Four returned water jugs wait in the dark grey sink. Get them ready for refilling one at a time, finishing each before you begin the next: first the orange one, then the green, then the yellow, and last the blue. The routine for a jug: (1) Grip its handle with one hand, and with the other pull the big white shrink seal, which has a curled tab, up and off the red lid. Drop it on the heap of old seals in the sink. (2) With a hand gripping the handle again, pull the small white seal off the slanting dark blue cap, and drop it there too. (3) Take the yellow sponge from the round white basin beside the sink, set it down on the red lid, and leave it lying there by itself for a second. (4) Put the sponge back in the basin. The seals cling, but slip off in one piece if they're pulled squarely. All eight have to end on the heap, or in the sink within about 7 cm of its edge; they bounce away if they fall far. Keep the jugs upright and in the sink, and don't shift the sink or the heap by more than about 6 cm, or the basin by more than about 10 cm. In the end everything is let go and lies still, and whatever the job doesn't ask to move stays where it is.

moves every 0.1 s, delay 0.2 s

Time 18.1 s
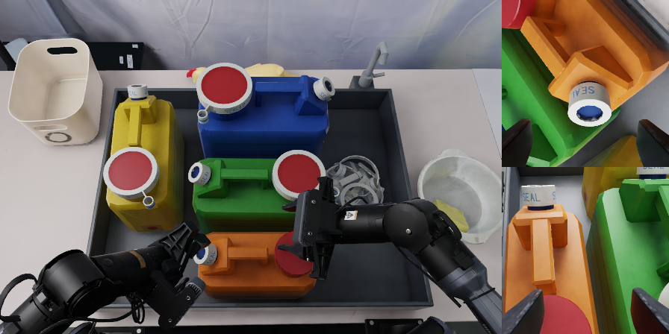C565 R515669298433572516514490599062 L475670287546583531439556444075

R485508480493492498500 L499500499502503500500
R487507481493492498500 L500500499501503499500
R488507483494493498500 L500500500502503499500
R489507484494494499500 L501500499502502499500
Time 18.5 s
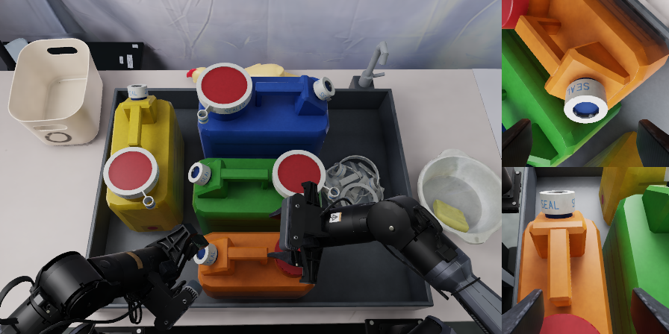C565 R511670296433574510508494600062 L474670287546583532437556447075

R489507484494494499500 L501500499
R489507485494494499500 L500499499501502499500
R491505486495494499500
R494503488496495499500 L501498499
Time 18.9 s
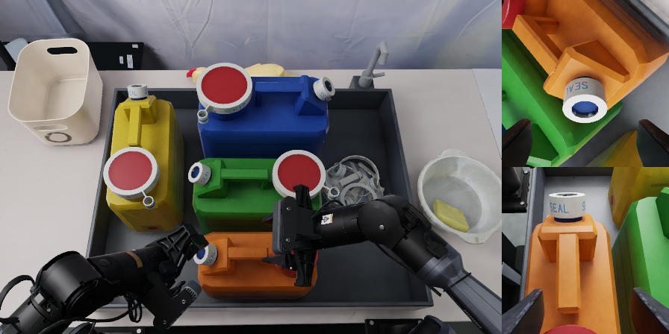C565 R508672294433574506505497600062 L474671287546582532436556448075

R496502488497496499500 L501499498
R496502488497496499500 L501499498
R497503488496496499500 L501499498
R497503489497496499500
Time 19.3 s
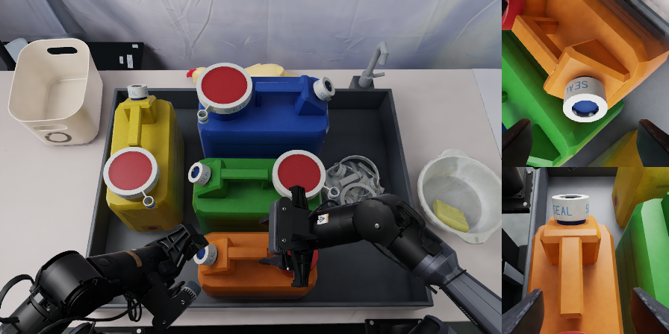C565 R507672294433574504504498600062 L474671287547582532435557450075

R498503491497497499500
R499502492497497499500
R500501494498498500500
R500500497
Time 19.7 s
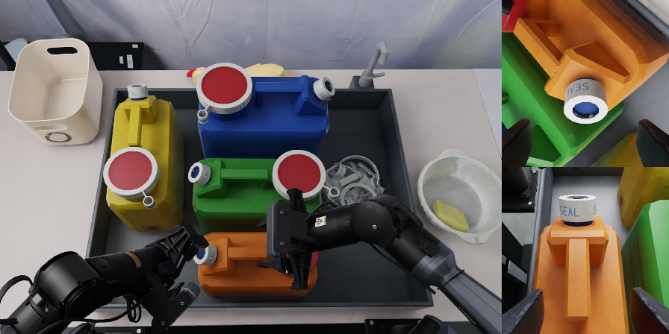C565 R506672292434575502502499600062 L474671287548582532435557450075

hold
hold
hold
R495506500 L503506503
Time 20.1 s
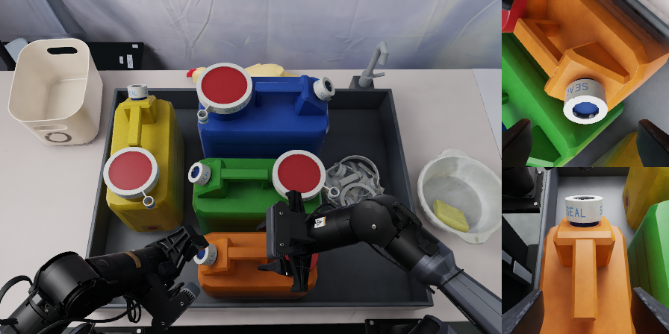C565 R506673291434575500501501600062 L474671287548582532435557450075

R490512499 L507512505
R486516500 L510516507
R486517502 L511517508
R487514504 L510516508
R491510504 L507513506
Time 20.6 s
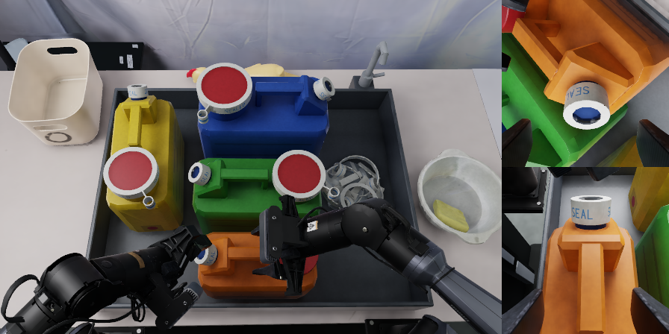C565 R503676290434575498499502600062 L476673288549581533436559451075

R493508504 L506511505500499500500
R494508503 L505510504
R493508503 L505511505
R493508503 L505511505
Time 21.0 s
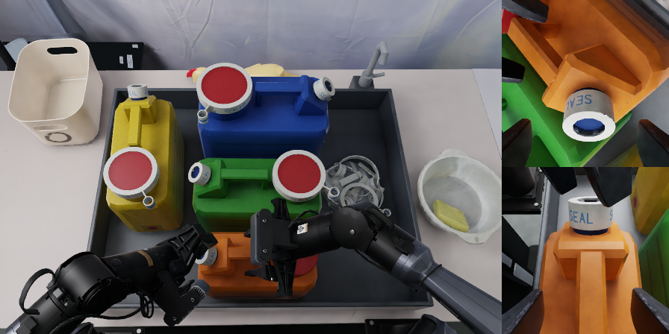C565 R500679290434575498500502600062 L478676289550580534437560451075

R494508503 L505511505
R494508503 L505511504
R496506503 L503509503
R498504503 L502506503
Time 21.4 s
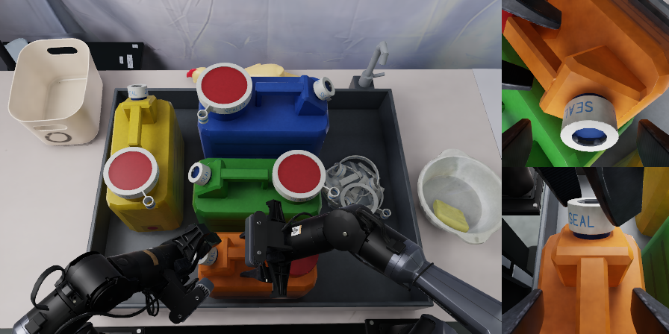C565 R498681290434575498500502600062 L480679290550579534437561451075

R499502503 L501505502
R500502503 L500504502
R500502503 L500504502
R500501502 L500504502
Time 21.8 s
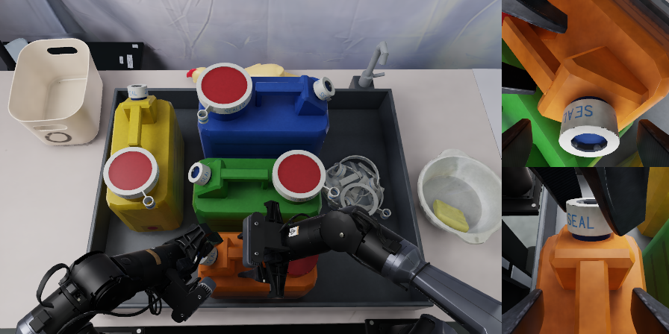C565 R498682290434575499500501600062 L480680291550579534437561451075

L500503501
hold
hold
hold
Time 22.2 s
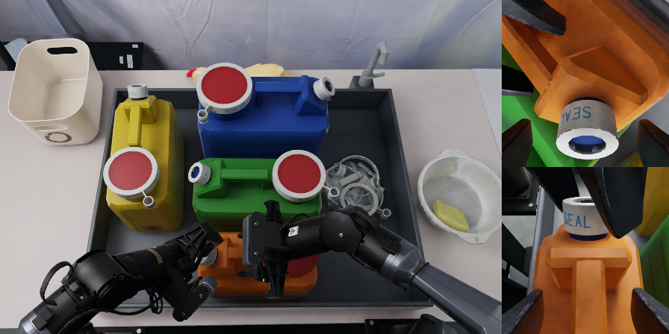C565 R498682290434575500500501600062 L480680291549580534437560451075

hold
hold
R500500500500500500460 L500500500500500500460
R500500500500500500460 L500500500500500500460
R500500500500500500460 L500500500500500500460
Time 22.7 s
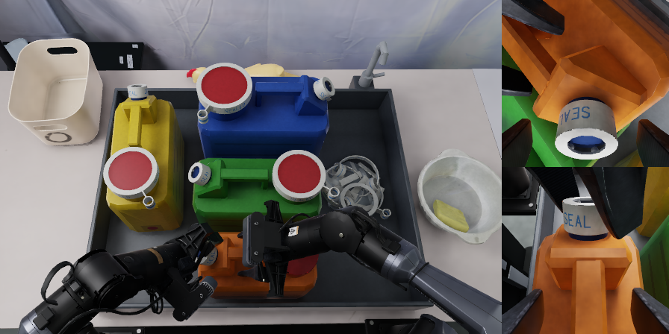C565 R498682290434575500500501600062 L480681291549580534436559451075

R500500500500500500472 L500500500500500500460
R500500499500500500479 L501499500500500500461
R500500499500500500479 L501499500500500500461
R500500499500500500479 L501499500500500500461
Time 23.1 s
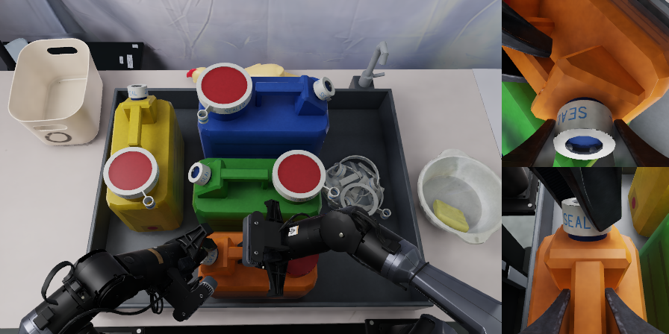C565 R498682290434575500501501600022 L480681291549581534436559451040

L497496501
L494492501
L494492500
L493491500
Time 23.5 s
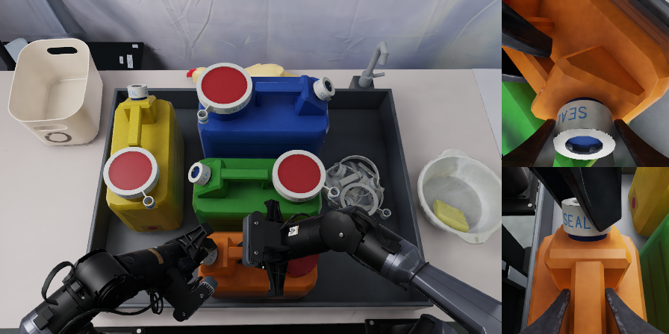C565 R497682290434575500501501600022 L480681291548581533436559450040

L491491501
L490489501
L490488501
R502501499 L489487501
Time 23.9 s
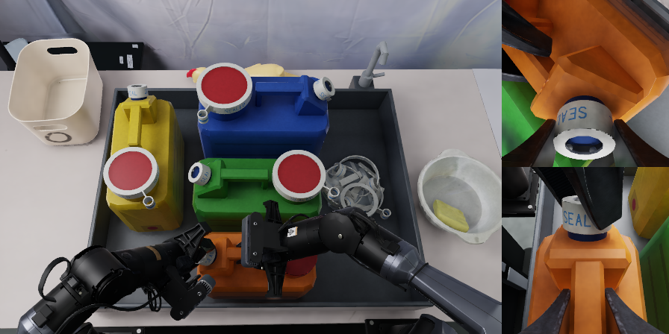C565 R497682290433575500501500600022 L479680291548582531435557449040

R502501499 L489487501
L490488501
L493491500
L496494498
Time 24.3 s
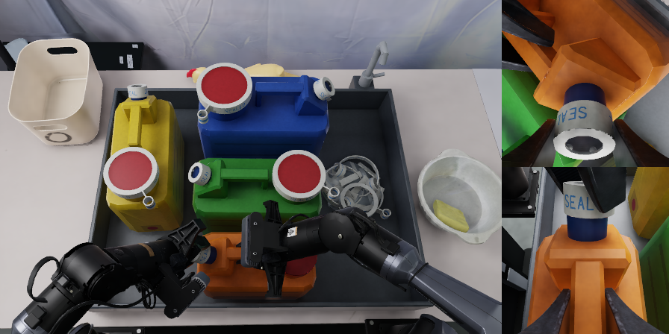C565 R497682290433574500501500600022 L477678291548582532436557449040

L497496497
L498496497
L498496497
L498496496
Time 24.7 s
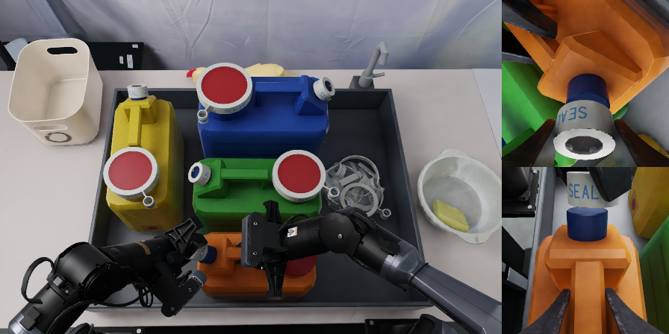C565 R497682290433574500501500600022 L476677292547582533436557450040

L499497497
L499498498
hold
hold
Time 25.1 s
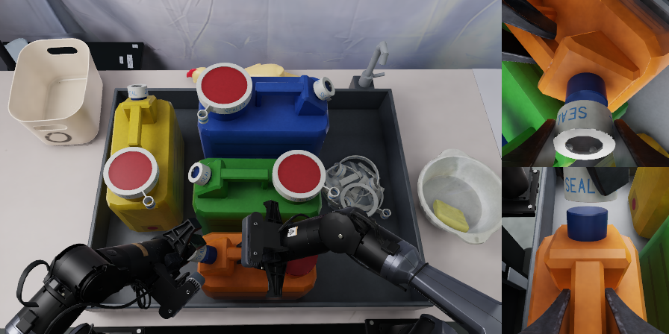C565 R497682290433575500501500600022 L475676291548582533435558450040

hold
hold
R500500500500500500540
R500500500500500500540
R499499500500500500540
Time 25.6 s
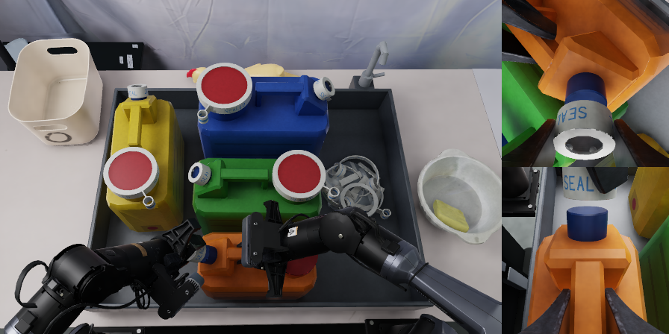C565 R497682290433575500501500600025 L475676291548581533435558450040

R498498501500501501540
R498498502500501501526
R498497502500501501511
R498498501
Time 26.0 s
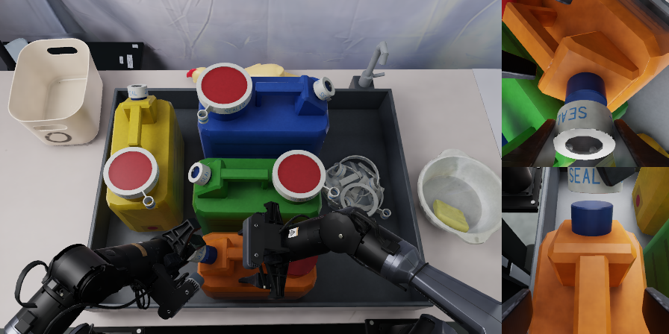C565 R498683290434575499499501600079 L475676291548581533435558450040

R498498501
R498498501
R505490501
R512483501
R520478502499504500500 L503493502500501500490
R524477502497508498500 L506486504499502500490
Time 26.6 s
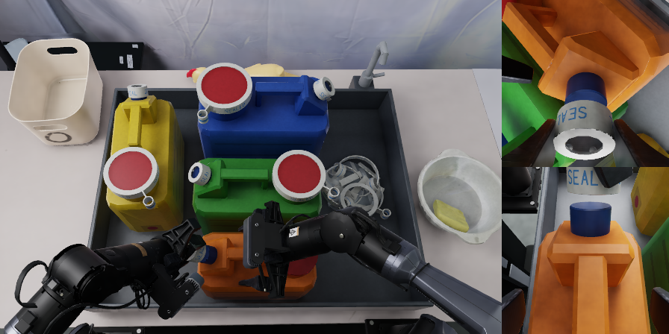C565 R498682290434575500500500600090 L475676291548581533435558450040

R529480505494514497500 L512481507499504500490
R533483508492519497500 L516481508498505500490
R536488508491522497500 L519487509497505501490
R537492507491523497500 L521490509496505501490
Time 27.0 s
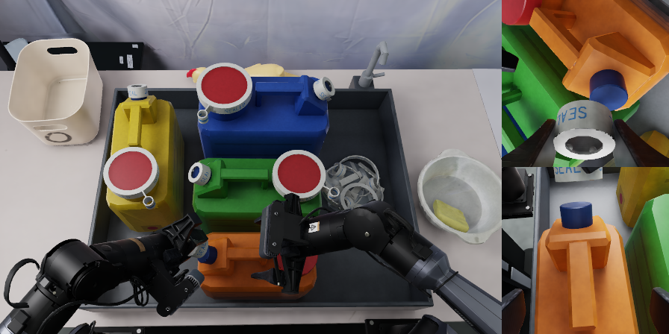C565 R506674292434575505511504599090 L477669293551580533436560453040

R537496505490523497500 L524495508496504501490
R538500504489524497500 L527497507496505501490
R538504503488524496500 L530501507496504501490
R538506503488523495500 L531503507496503500490
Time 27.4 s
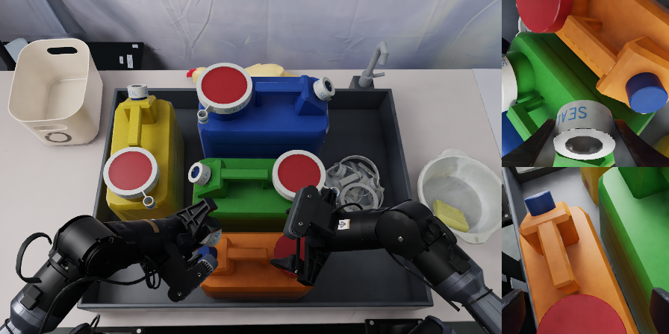C565 R517669295438577515537512592090 L484664296552580529433559455040

R538509505489523495500 L534504507497503500490
R539510506489523495500 L536504508498502500490
R539513510489524496500 L540504509
R540514512489524496500 L542505509499500501490
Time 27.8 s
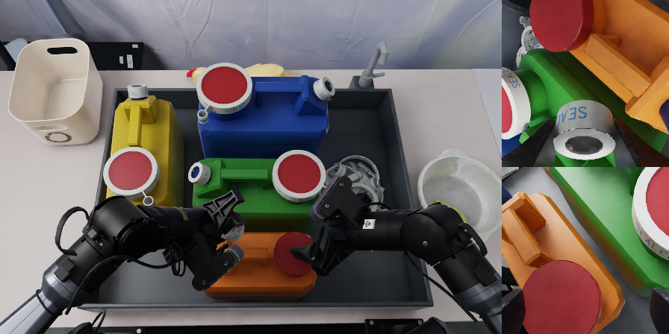C565 R527669297444580521558519579090 L492665298553582523431557456040

R540517515490523496500 L544505509
R540518516490522496500 L545506508500499502490
R540520515490521496500 L545506507501498503490
R540522515489521495500 L545507506501497503490
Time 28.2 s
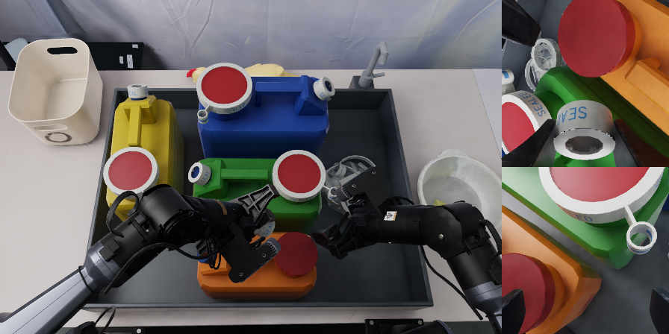C565 R541672303455585528580524555090 L507665300553582520430556456040

R539524513489520495500 L545507505502496503490
R540525512488520495500 L545508504502496503490
R540525511488519495500 L545509504502496503490
R541524510488518495500 L544510504502495503490
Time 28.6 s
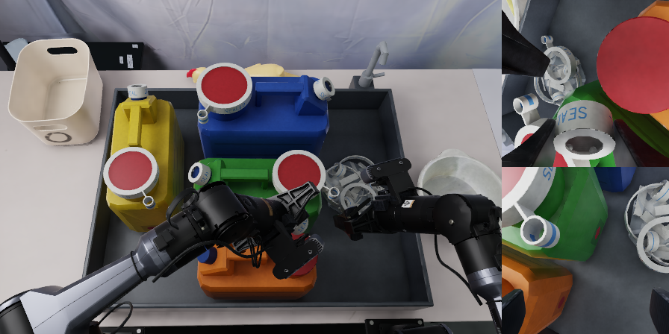C565 R553677308465589530591525533090 L522666301550583522429555455040

R541524509488517495500 L543512505503494503490
R542523509489516495500 L542512506503494503490
R542521508490515496500 L541514509504494503490
R543519509490515496500 L539515511504493502490
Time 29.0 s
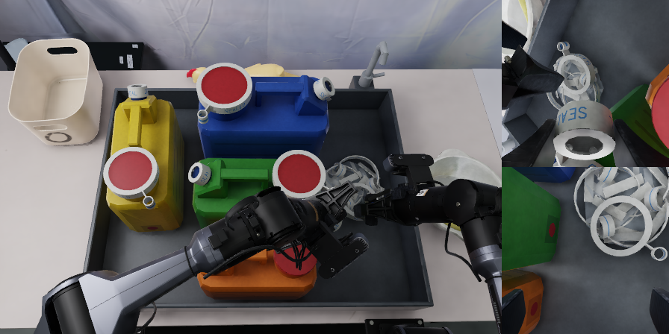C565 R566684312475593526597523510090 L537668303548584527431555453040

R543518509491514496500 L538518514505493502490
R543518508491513496500 L537520516506492502490
R542518506491513496500 L533525518507492502490
R542518506491512496500 L530528520507492501490
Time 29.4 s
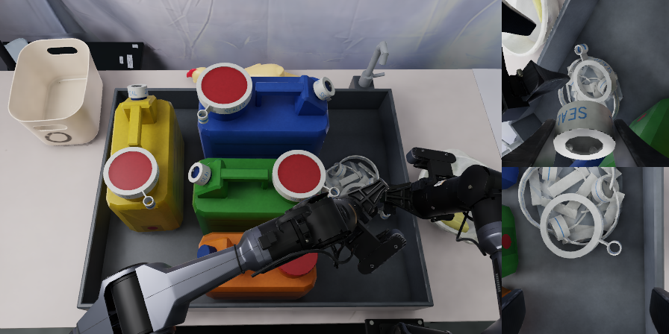C565 R579690316482596520598520491090 L550672307545583533433556451040

R541518505492512496500 L526532521507492501490
R540518505492511496500 L524533522507493501490
R540518505493511496500 L522535522508494500490
R540518505493511496500 L520536522508494500490
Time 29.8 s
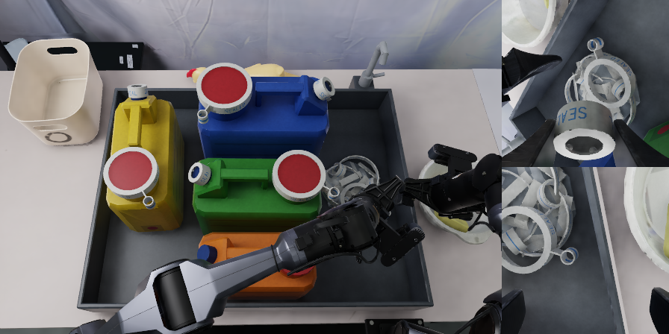C565 R591695318488598513596515476090 L559681313540581542436558449040

R541517505494510496500 L517537522508495499490
R540516504494510496500 L514535521507495499490
R529512503496507496500 L511524515505497499490
R525512502496506497500 L508523514505498500490
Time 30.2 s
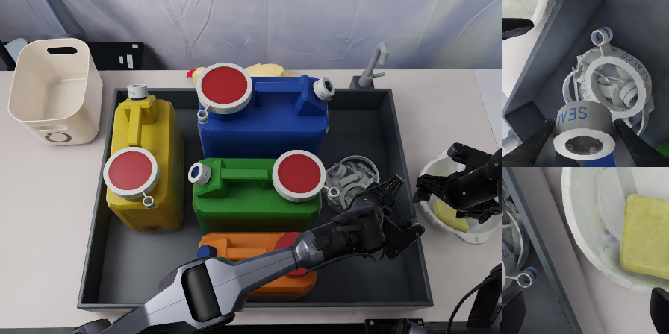C565 R603700319492599507593510464090 L563693320536579550439561449040

R523511502496505497500 L507521514505498499490
R524511502496505497500 L506519515505498499490
R520510501497504497500 L504517514504499499490
R516510500497504498500 L502517512
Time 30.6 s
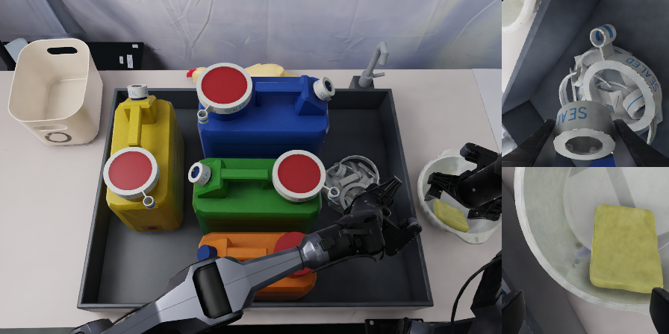C565 R611703320495600504590506457090 L566700324535577554441563449040

R514511500497503498500 L501515510
R512511500497503498500 L501514509
R511510500497503498500 L501513508502499500490
R511509500498502498500 L501513507
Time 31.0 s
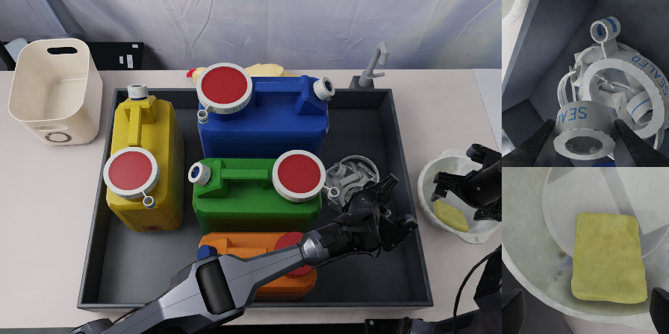C565 R615706321497600501589503454090 L566704327535575556441564450040

R511509500498502498500 L501513507
R511509500498502498500 L501512507
R508507500 L501510506
R506505500 L501509504
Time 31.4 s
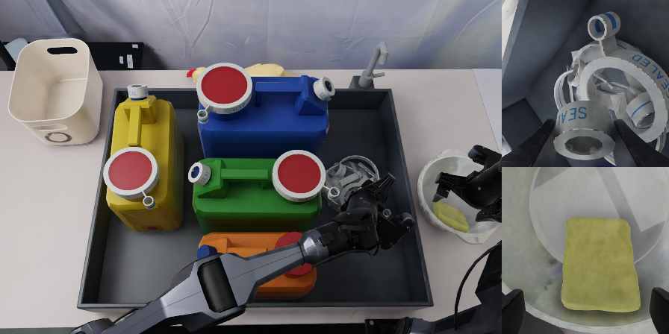C565 R617708321498600500587501452090 L566706329534575556442564450040

R504504500 L501507503
R504503500 L501506502
R504503499 L501506502
R503502499 L501506502
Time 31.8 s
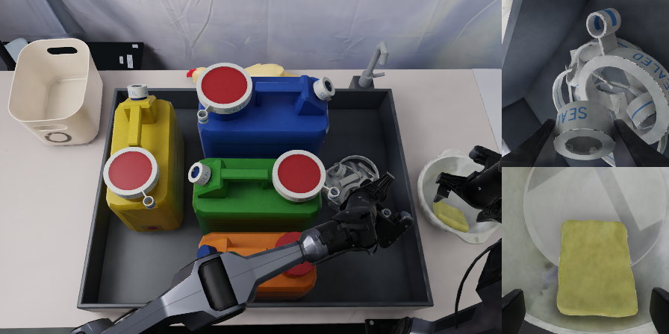C565 R618709321499600499587501451090 L565707330534575557442564450040

R502502499 L501505501
L500504501
hold
hold
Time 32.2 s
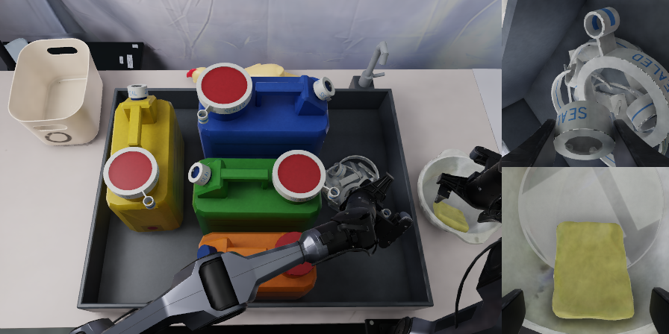C565 R619709321500600498587500451090 L566708330534575557442565450040

hold
hold
L500500500500500500523
L500499500500500500523
L500499500500500500519
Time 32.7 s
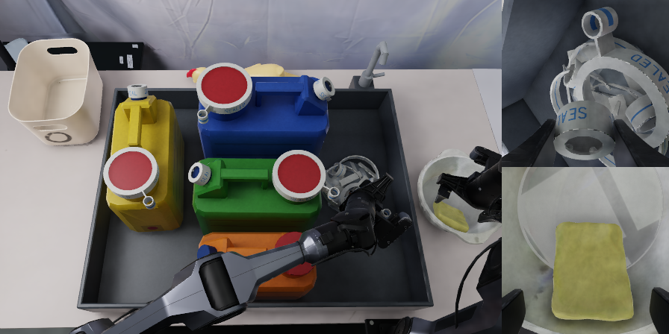C565 R619709321500600498587500451090 L566709330534575557442565451041

hold
hold
hold
hold
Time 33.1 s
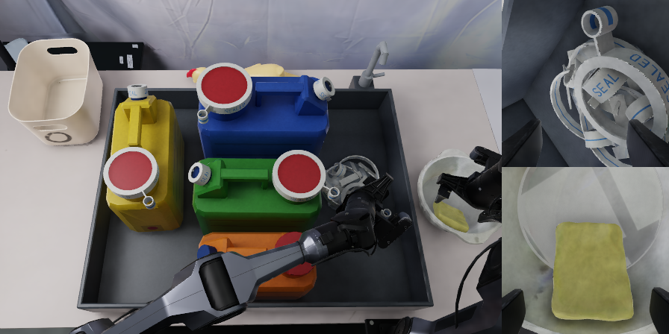C565 R619709321500600498587500451090 L566709330534575557442565451061

R500509500
R501517501500501501500
R502524500
R501524500
R500521500501501500500
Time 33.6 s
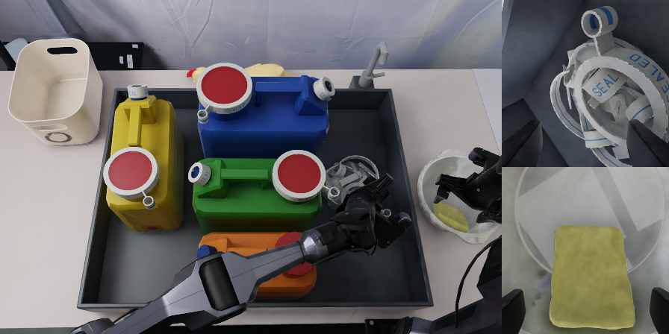C565 R620712321500600499587500450090 L566709330534575557442565451061

R500514501
R500512501
R500511500
R499511499
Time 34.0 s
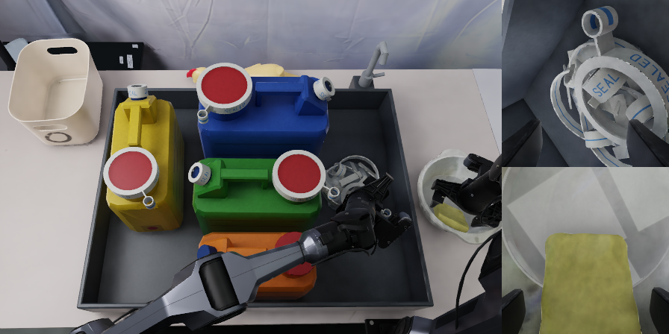C565 R620719321500600499586500450090 L566709330534574557442565451061

R499510499500501501500
R499510499
R499510500
R498508500
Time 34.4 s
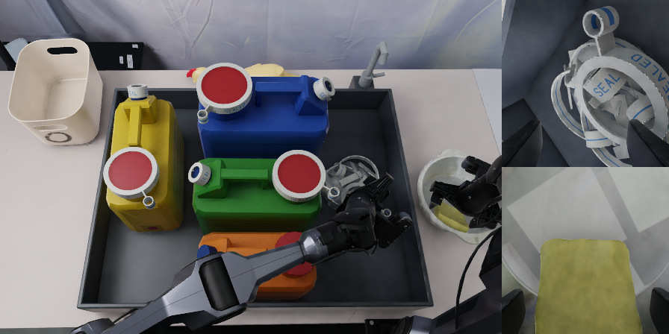C565 R621722321500600499586500449090 L566708330534574557442565451061

R498505500
R498503499
R498502499
R497501499
